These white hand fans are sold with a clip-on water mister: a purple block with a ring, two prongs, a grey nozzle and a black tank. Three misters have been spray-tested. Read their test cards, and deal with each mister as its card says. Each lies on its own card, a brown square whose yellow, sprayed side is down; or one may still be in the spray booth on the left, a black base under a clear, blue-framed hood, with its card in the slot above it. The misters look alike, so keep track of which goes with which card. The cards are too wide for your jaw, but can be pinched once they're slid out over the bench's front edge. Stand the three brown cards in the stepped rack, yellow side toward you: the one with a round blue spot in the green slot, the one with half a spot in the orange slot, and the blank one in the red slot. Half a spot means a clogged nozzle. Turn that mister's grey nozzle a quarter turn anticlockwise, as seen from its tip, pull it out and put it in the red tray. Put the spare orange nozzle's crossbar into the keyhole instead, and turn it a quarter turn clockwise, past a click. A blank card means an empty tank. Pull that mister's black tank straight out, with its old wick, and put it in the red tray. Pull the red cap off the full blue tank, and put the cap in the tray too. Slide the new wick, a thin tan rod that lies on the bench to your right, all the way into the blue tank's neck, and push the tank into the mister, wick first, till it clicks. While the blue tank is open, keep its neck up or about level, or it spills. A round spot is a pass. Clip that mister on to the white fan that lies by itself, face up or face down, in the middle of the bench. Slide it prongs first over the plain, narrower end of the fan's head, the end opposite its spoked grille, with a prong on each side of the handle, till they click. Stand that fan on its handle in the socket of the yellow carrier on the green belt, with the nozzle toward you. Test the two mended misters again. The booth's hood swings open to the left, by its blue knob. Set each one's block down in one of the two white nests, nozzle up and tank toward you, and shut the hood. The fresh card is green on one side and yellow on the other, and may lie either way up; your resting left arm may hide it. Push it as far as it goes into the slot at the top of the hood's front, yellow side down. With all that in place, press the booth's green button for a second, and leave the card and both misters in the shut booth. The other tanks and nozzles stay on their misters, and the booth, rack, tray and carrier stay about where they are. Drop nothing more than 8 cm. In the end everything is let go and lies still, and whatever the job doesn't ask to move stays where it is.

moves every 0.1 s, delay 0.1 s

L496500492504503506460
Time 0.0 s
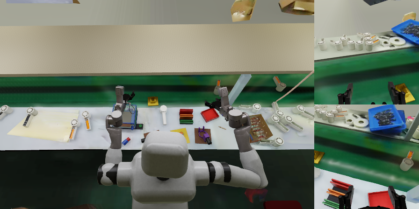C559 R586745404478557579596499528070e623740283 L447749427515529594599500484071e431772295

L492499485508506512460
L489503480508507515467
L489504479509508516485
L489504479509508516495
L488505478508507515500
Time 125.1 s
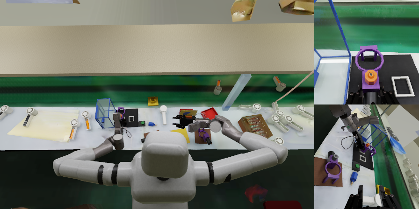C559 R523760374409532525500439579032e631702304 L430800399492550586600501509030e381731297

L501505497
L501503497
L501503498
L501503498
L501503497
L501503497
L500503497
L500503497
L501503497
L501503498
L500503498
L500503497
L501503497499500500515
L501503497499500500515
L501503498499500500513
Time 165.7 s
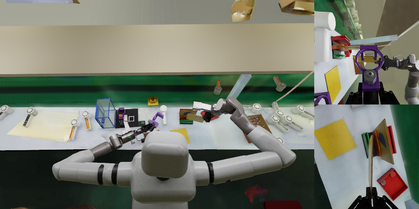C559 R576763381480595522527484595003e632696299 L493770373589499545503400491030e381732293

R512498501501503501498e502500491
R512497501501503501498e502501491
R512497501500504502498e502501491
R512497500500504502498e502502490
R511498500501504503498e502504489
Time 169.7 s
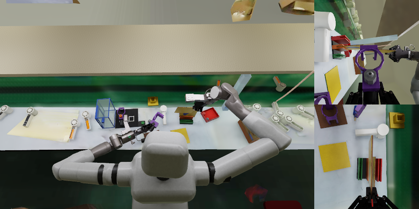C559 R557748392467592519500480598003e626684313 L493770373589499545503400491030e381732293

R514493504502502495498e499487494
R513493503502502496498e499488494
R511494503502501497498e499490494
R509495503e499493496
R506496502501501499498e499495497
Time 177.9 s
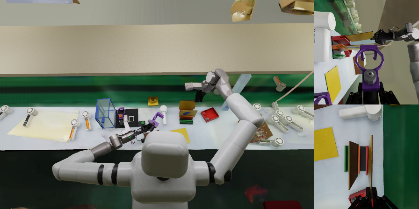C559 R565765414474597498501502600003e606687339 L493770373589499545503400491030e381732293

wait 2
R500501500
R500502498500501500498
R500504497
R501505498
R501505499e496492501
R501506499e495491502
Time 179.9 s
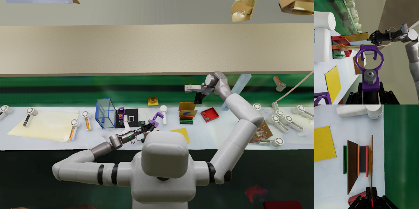C559 R565770414474597499502502600003e605686340 L493770373589499545503400491030e381732293

R500505499
R500504500
R500503500
R500502500
hold
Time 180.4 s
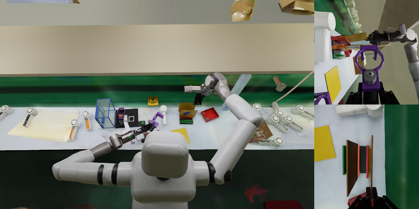C559 R565772414474597499502502600003e605687340 L493770373589499545503400491030e381732293

hold
R501501500499500500514
R501500500499500500514
R500500499500500500511
hold
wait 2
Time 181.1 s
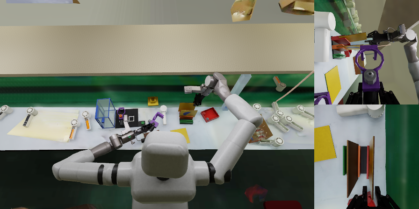C559 R565773413474597498502502600016e605687340 L493770373589499545503400491030e381733293

hold
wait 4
R502488501500500500528 L498501516498497501490
R504477502501500500528 L497502531496494501490
R504470504502500501518 L498499538497493501490
R502481502 L499498522499496500490
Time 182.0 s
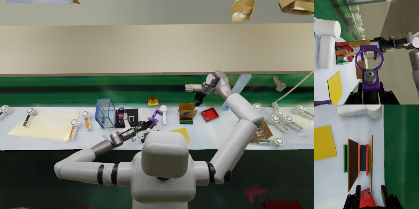C559 R566767414474597499502501600042e606685339 L493771380587502550505400495030e382735295

R492487505506499502500 L499498523498496500490
R485488507511499502500 L498501532496494501490
R481485508513498503500e510489488 L497498538497492501490e513519508
R488490503507498502500e505492493 L498498523498495500490e510516501
R490491502507499502500 L499499522498495499490
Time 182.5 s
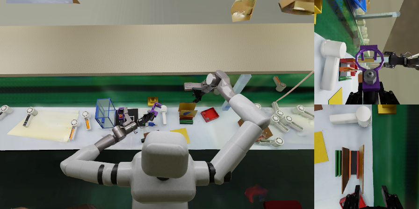C559 R562760417472595513501487599044e609681335 L492771395581507558507400501030e386740299

R485489506511499502500 L498502531496494500490
R480486507513498503500 L497499538496493501490
R487491503507498502500 L498497524498495500490e513515505
R483491500509498503500 L500496508e509513496
R474488502516498504500
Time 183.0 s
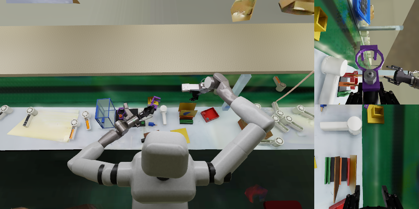C559 R555756421469591529500470595044e613681331 L492771407576511564508401507030e391746302

R466488495519497504500
R464490490519497504500
R463494484517497504500
R465498481515497504500 Le506509495
R475502484510497503500 Le507510493
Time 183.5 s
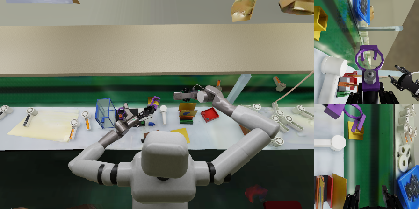C559 R539750419463574556500439579044e618683325 L492771407576510564508401507030e392748301

R475503484510498503500
R471501483514498503500
R473503481510497502500
R475506480510498502500
R472506480514498503500 Le506508495
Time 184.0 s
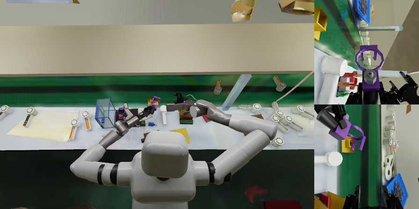C559 R527750413459557571501423563044e619688326 L492771407576510565507401507030e394750299

R473511477509497502500 Le507509495
R477516476508497502500
R476515475512497503500
R479520473509497502500
R480522473509498502500
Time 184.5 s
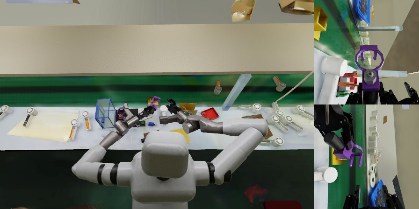C559 R514753404454537581502410543044e615697332 L492771407576510565507401507030e396752298

R481523473510498502500 Le505506497
R479528468509497502500 Le506507496
R482528469510498502500
R483529470509498502500
R483529470508498502500
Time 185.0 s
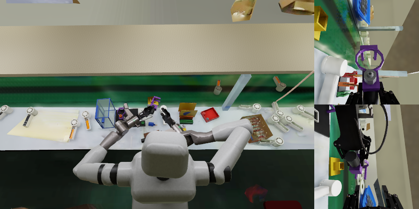C559 R504762390451514586505402519044e607714339 L492771407576510565507401507030e397754297

R488521479505499501500
R486520488504499501500
R484515495506499501500 Le505506497
R486514496505499501500 Le506507496
R489507503
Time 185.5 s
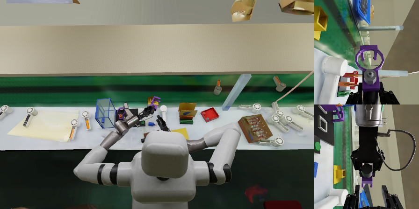C559 R498769384449503586507401508044e599727340 L492772407576510564508401507030e398755296

R491503508
R493500509
R494500508
R495501508
R495500507
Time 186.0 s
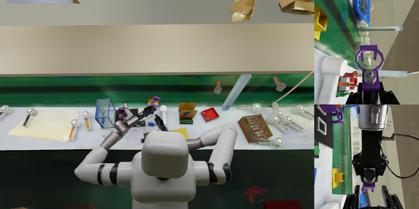C559 R494771388449502586507400507044e596729342 L492771407576510565507401507030e399756295

R495500507 Le505505498
R494500507 Le505505497
R496500505
R498500502
hold
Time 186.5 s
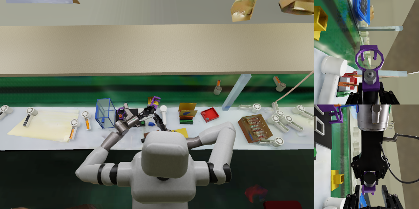C559 R493771390449502586507400506044e594728343 L492771407576510565507401507030e400757295

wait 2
R495501507
R492501512499499499500
R492499513
R494498511
R495500508
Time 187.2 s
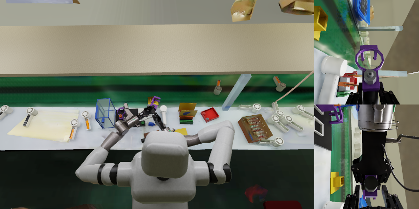C559 R490771394448503586506400508044e592727344 L492771407576510565507401507030e400757295

R496500507
R496500506
R496499506
R495499506
R496499505
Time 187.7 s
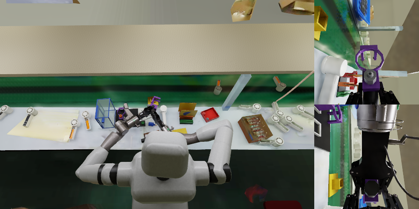C559 R489771398448503586506400508044e590727345 L492771407576510565507401507030e400757295

R498500503500500500460
R500500501500500500460
R500500500500500500470
R500500500500500500473
R500500500500500500473
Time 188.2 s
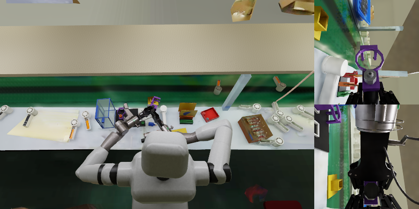C559 R488771399448503586506400507028e589727345 L492772407576510565507401508030e400757295

R500500500500500500473
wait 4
R499500495
R497499490
R495499486
R495500485
R496499487
R496499488
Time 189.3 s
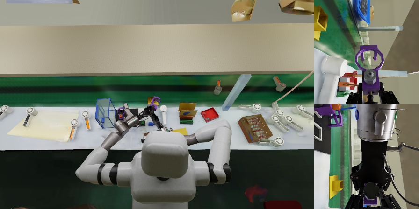C559 R486771394448503586506400507028e589729345 L492772407576510565507401507030e400757295

R497499490
R497499491
R497499492
R497499492
R498499492
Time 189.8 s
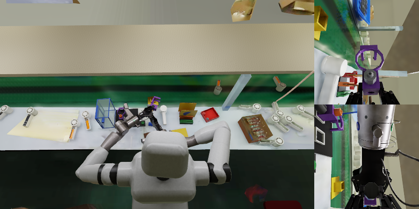C559 R485770390448503586506400507028e588731345 L492772407576510565507401507030e400757295

R499499495
R499500498
hold
hold
R505498486
R510498472
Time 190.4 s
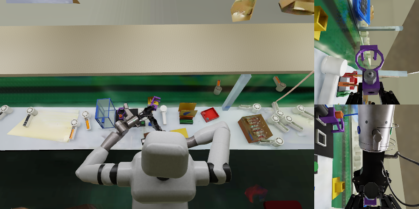C559 R485770388448503586506400507028e588731344 L492771407576510565507401507030e400757295

R508501477
R517503485501497499490
R529500487503495499490
R536502487503495498490
R536500489504495498490
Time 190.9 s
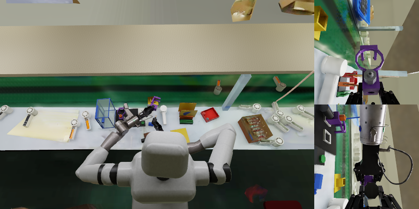C559 R493770378444501583506400505028e597730340 L492771407576510565507401507030e400757295

R536500490504494498490e538483480
R537501491504494498490e540484475
R529504496
R528503498501498497490
R531499497502495497490
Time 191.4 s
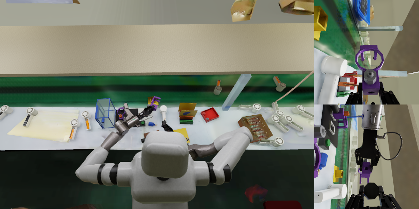C559 R509770372436498577503400499028e612722331 L492771407576510565507401507030e400757295

R539501499503495496490e535480466
R525500500502498497490e527492469
R529502506501501495490
R531500504501497493490
R539500507502498490490
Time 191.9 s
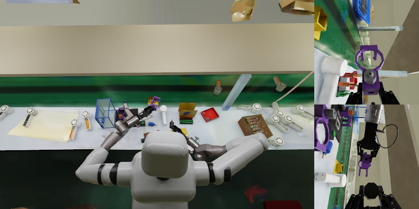C559 R524770371430502571495400497028e625713316 L492771407576510565507401507030e400757295

R527498507502499493490e519490463
R526498508501499494490e517494460
R533500509501499493490
R540500513502499491490
R527499510502499493490
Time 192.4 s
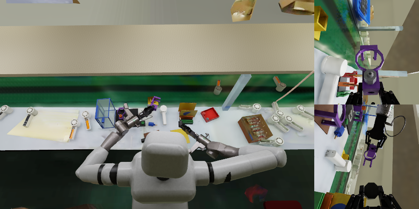C559 R537770373427510568482402495028e632706300 L492771407576510565507401507030e400757295

R528498510502500494490
R531499508501498492490
R539498514502499491490
R527496511503500494490
R527498511502499493490
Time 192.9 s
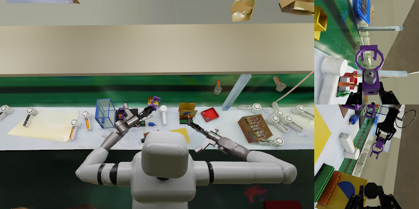C559 R552771377426518565470405493028e634705284 L492771407576510565507401507030e400757295

R531501509501497491490
R539500514503498490490e500495491
R537502514502498490490e500495498
R535508512500497489490
R530507510501498490490
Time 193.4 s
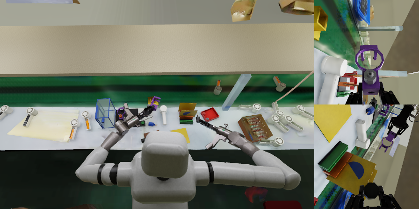C559 R568772381427529561455411489028e634704280 L492771407576510565507401507030e400757295

R529506514500500488490
R530508516498501484490
R522504514500501488490
R520506515500502488490
R524515517498502483490
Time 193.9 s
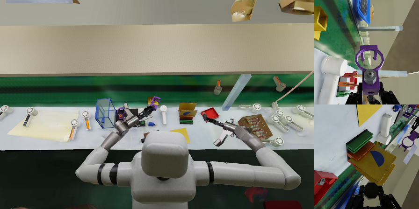C559 R582776387435547560436424491028e634704280 L492771407576510565507401507030e400757295

R524514521498501481490
R523515522498501481490
R522515522499501481490
R522516521498501481490
R522516521498502482490
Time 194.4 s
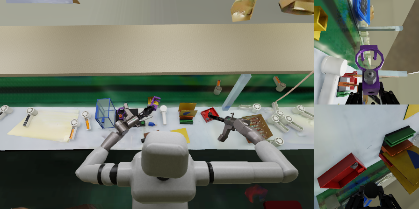C559 R596786396458569559414450497028e634704287 L492771407576510565507401507030e400757295

R522516521498502482490
R512509512499500489490
R509508510499500490490
R514512512498501488490
R512512511498500489490
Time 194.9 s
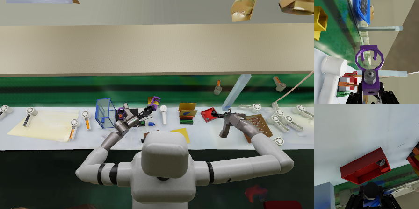C559 R605792404479580556404473501028e633704296 L492771407576510565507401507030e400757295

R507514505499500494490
R503515500
R502515498
R501512499
R500510499
